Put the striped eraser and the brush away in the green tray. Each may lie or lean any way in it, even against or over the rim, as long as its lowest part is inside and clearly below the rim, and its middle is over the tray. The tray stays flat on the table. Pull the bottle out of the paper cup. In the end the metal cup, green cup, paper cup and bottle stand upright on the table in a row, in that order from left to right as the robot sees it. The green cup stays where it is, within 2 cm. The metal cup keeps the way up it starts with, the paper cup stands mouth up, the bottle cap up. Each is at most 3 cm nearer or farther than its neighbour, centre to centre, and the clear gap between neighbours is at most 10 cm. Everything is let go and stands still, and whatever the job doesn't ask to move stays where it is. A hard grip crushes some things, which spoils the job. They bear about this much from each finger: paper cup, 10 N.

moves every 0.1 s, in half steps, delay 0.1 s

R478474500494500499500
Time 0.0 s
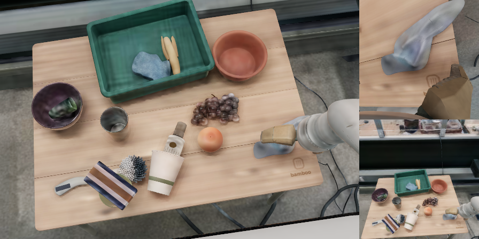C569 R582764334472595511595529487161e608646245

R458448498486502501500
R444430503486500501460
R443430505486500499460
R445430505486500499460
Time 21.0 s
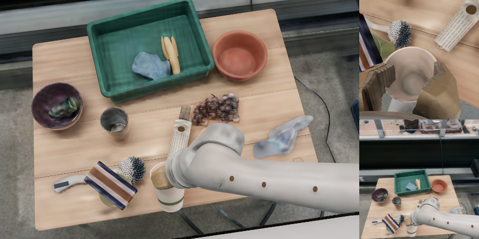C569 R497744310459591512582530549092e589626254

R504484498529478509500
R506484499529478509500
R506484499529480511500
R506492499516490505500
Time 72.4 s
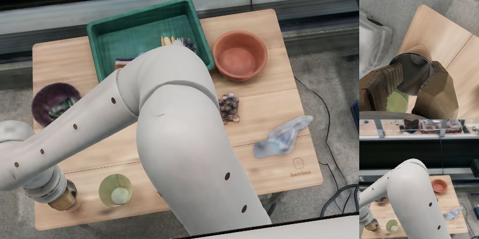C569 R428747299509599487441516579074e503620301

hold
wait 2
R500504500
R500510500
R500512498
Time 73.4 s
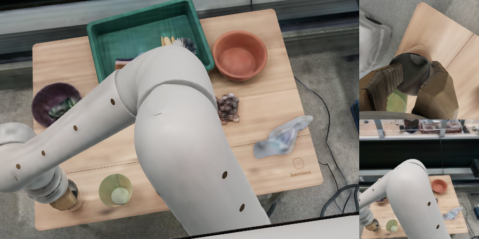C569 R428749299510599488440515579074e502621301

R498512498
R498512498498502502490
R500512498
R500512500
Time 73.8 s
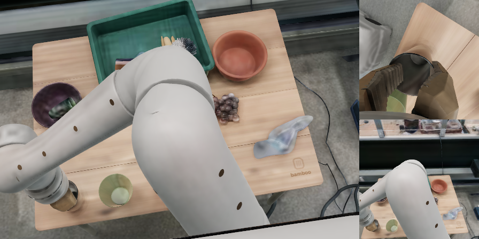C569 R428751299509599487441515579074e501622302

R500512500
R500510500
R500506500
hold
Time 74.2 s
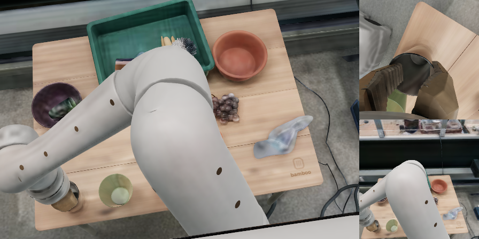C569 R428753299509599487441515579074e501622303

hold
hold
R500502500500500500527
R500502500500500500527
R500500500500500500523
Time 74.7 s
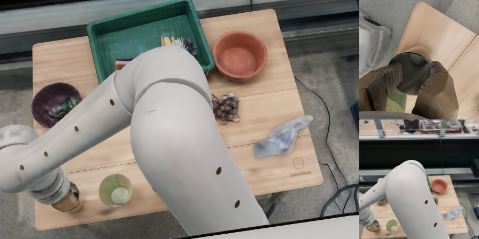C569 R428753299509599487441515579094e501622303

R500500500500500500506
hold
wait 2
R498470504
R497440506
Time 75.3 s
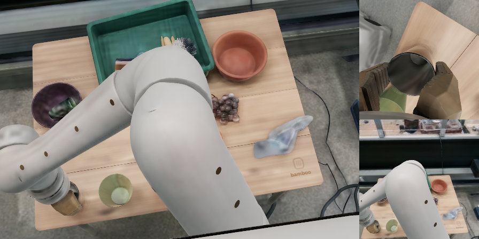C569 R428752299509599487441516579100e502621302

R499412492
R506400474
R504434480
R500476496
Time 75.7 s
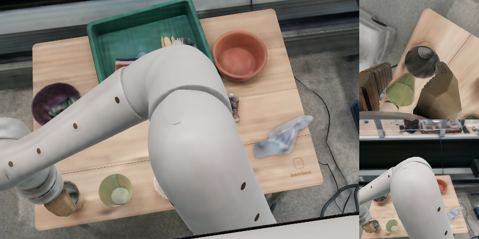C569 R429736296509599487441515579100e506616297

hold
hold
R503488488e508498497
R508462459e527494488
R515428425498500502500e548488478
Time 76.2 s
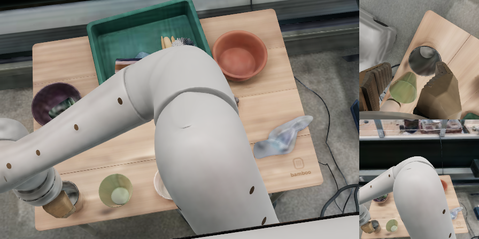C569 R430733292509599487441516579100e511614295

R523404406e563482468
R531398402e566482462
R530408416e556484463
R521438446502500500500e535488473
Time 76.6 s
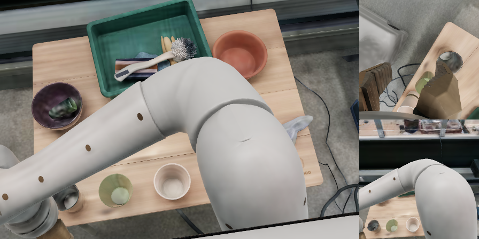C569 R435715274509599486441516579100e520611290

R508472479e513494487
R500494496
hold
hold
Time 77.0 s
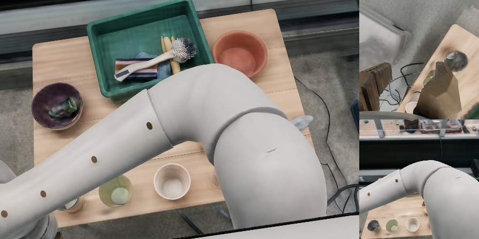C569 R436711271509599487441516579100e523610288

hold
hold
hold
hold
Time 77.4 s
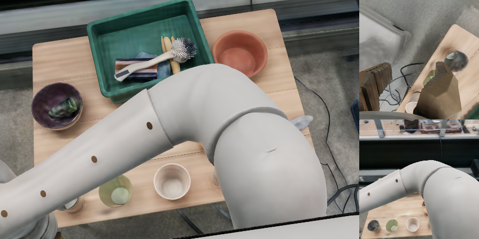C569 R436711271509599487441516579100e523610288

hold
hold
hold
hold
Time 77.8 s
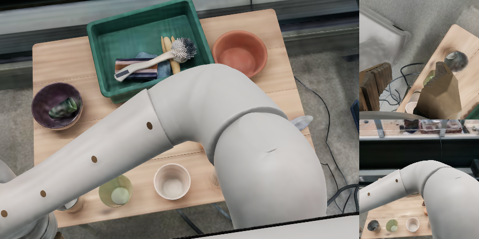C569 R436711271509599487441516579100e523610288

hold
hold
hold
hold
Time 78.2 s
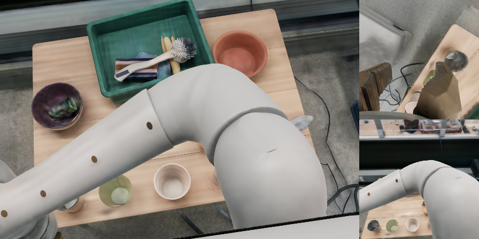C569 R436711271509599487441516579100e523610288

done
